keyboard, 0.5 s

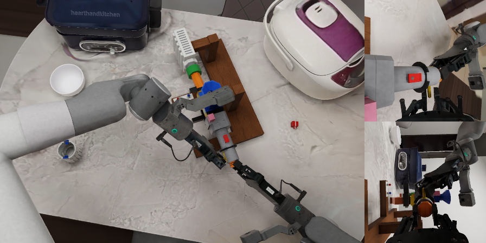R 147 768 124, -76 -3 65, 1 -100 -3, 24. L 97 761 143, 67 63 -38, 24 -68 -70, 12. Camera 949, 0 95 31, 100 0 0

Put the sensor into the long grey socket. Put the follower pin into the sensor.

R> x24 L> a13 f4 s11 x12
